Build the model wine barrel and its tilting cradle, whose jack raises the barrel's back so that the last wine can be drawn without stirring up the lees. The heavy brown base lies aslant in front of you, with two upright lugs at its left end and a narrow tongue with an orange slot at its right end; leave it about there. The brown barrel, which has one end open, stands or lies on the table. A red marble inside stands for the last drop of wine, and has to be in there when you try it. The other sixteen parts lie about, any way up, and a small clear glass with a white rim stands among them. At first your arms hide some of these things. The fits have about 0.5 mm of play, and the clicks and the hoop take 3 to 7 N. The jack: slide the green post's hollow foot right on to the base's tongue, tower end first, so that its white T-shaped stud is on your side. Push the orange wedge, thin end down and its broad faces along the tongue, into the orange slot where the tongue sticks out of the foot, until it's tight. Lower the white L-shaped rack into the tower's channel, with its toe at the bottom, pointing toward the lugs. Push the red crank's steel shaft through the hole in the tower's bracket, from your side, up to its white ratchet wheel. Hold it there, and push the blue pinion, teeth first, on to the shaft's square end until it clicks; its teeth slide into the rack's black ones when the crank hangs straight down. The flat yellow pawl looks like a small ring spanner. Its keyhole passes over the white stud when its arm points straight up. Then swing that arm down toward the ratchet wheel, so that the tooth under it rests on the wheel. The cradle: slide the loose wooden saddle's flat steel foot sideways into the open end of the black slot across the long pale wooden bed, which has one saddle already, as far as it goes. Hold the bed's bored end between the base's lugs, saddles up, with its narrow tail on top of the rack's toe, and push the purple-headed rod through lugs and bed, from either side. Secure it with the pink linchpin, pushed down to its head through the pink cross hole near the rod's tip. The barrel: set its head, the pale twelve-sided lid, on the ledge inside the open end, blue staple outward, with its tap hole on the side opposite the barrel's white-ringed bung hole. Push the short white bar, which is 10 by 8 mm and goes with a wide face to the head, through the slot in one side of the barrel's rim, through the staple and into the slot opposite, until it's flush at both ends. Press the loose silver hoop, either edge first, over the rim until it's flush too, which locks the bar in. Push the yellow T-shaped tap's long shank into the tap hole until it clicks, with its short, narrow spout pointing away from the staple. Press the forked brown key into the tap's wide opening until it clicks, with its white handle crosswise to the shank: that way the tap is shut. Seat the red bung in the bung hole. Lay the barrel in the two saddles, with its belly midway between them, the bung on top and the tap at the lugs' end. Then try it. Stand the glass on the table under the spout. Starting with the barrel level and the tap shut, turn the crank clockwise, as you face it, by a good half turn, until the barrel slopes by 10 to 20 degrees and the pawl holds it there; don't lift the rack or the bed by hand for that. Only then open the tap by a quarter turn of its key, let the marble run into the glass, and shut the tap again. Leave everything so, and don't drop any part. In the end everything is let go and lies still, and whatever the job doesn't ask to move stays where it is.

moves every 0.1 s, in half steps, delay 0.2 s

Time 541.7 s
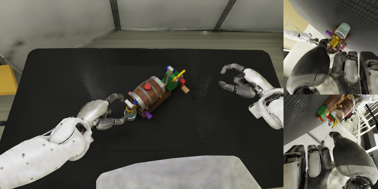C565 R578658339418549529468503405035e630612229 L484672311572568517479498598059e399605232

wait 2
L488500517500500498500e502502502
L459492555501496494500e504506502
L426474592503494486500e504512500
L396456609506490480500e506516501
L383444602506488474500e506514499
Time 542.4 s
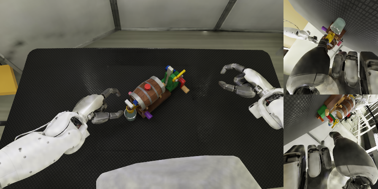C565 R578658339418549529468503405035e630612229 L477670320574565519477498597059e399605232

L393442579508488475500e504512500
L430458546508492483500e502508498
L475484516503498492500e502504500
L496498502
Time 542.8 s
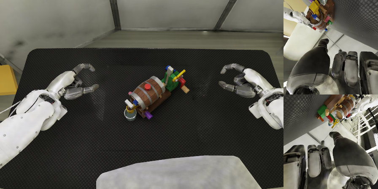C565 R578658339418549529468503405035e630612229 L455659339581551528469498595059e400608232

hold
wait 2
R496502502498504504500e500502500
R483504509491514513500e496506504
R469512513480524522500e491512507
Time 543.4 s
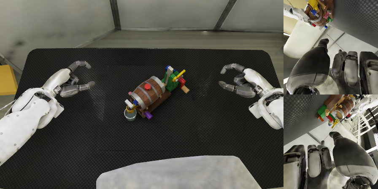C565 R578658339418549529468503405035e630612229 L453658340582549529469498595059e400608232

R457524512469532531500e489516511
R448540501459536537500e485518513
R441554487449536536500e485520513
R436562470443532533500e485520511
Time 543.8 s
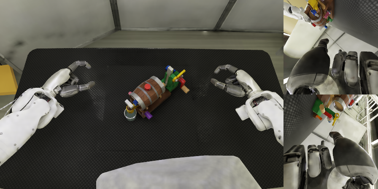C565 R571662341416539538451478416035e628614231 L453658340582549528469498595060e400608232

R437562458445526529500e485518509
R446552457454518524500e489514507
R465532469471510513500e493508505
R487512487490504505500e498502502
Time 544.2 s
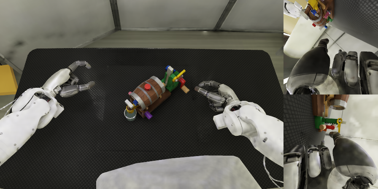C565 R558674335417536542445437445035e625618233 L453658340582549528469498595060e400608232

hold
hold
hold
hold
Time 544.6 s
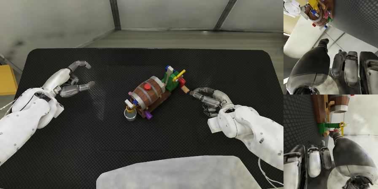C565 R555677332416536542447430453035e625619234 L453658340582549528469498595060e400608232

R496502504
R489504507500498498500
R485506509
R490504505
R490504503
R490504505
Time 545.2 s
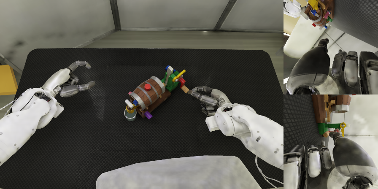C565 R553677333416536541446431452035e623620235 L453658340582549528469498595060e400608232

R490504505
R492504505
R492504505502500498500e497492514
R496502502e499490512
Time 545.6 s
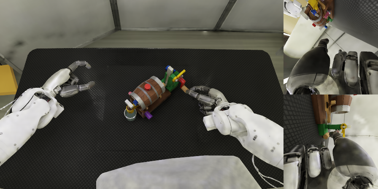C565 R551678334416536541446431452035e622620236 L453658340582549528469498595060e400608232

R496498504500500500495
R496502504500500500495
R494502503
R494502503
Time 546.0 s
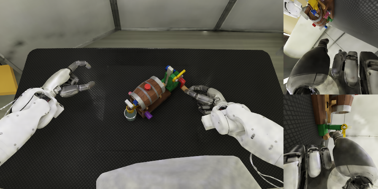C565 R550679335417536542446431452034e621619238 L453658340582549528469498595060e400608232

R492502503
R494502501
R496502502
R496504504
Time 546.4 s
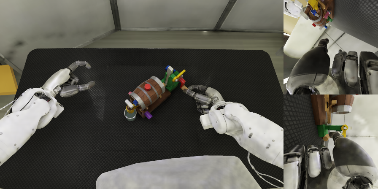C565 R549679336417536542446431451032e620620239 L453658340582549528469498595060e400608232

R494502503
R496500502500500500491e499490510
R500500502500500500491e501488508
R502498504500500500490
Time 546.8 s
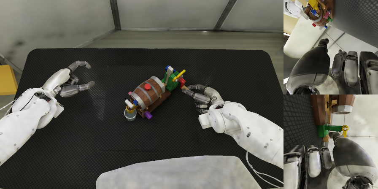C565 R548679336417536542446431451032e620620240 L453658340582549528469498595060e400608232

R500498502500500500494
R498498500500500500483
R498498500500500500486
R498500500500500500487
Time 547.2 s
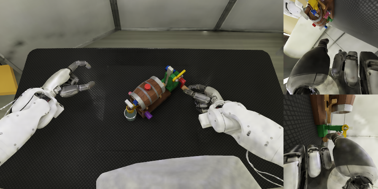C565 R548679337417536542446431452016e620619241 L453658340582549528469498595060e400608232

R498500500500500500487
R500498500500500500487
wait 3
R496500498
R494500495
R494500495
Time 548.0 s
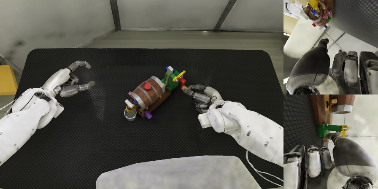C565 R548679337417537542445431452016e620619241 L453658340582549528469498595060e400608232

R494500495
R496500496
R494498495
R494498495
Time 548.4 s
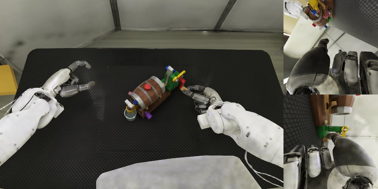C565 R547679336417537542445431452016e620619241 L453658340582549528469498595060e400608232

R494498495
R494498495
R494498495
hold
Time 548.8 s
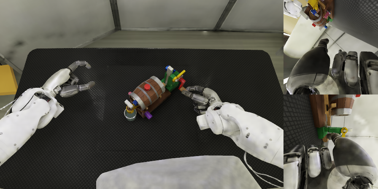C565 R546679335417537542445431452016e620619241 L453658340582549528469498595060e400608232

Re501492506
Re501492506
hold
hold
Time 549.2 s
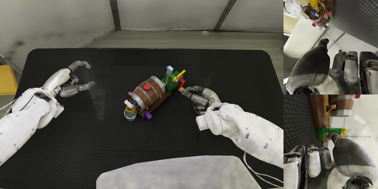C565 R545679335417537542445431452016e620618241 L453658340582549528469498595060e400608232

hold
R494498495
R491494491
R489490489
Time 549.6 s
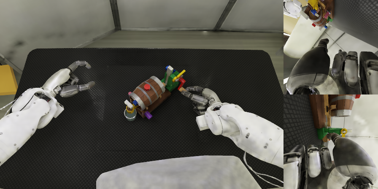C565 R545678334417537542445431452016e620618241 L453658340582549528469498595060e400608232

R489490491
R491488493
R491486491
R493486493
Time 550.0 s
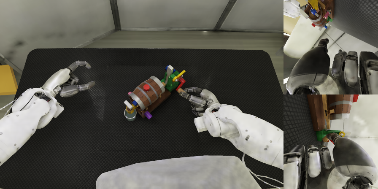C565 R543677333417536542446431452016e620618241 L453658340582549528469498595060e400608232

R495486493
R496484496
R496484496e505480507
R498484498e505478508
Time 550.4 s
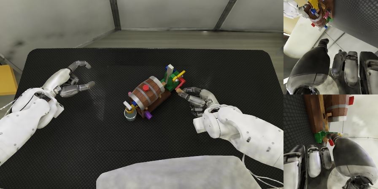C565 R541673331417536542446431452016e621616241 L453658340582549528469498595060e400608232

R500480500
R500482500
R502482502
R504482502
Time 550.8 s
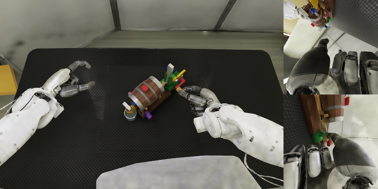C565 R541669330417536542446431452016e622613242 L453658340582549528469498595060e400608232

R506484505
R508484505
R507484507
R509486507e503478506
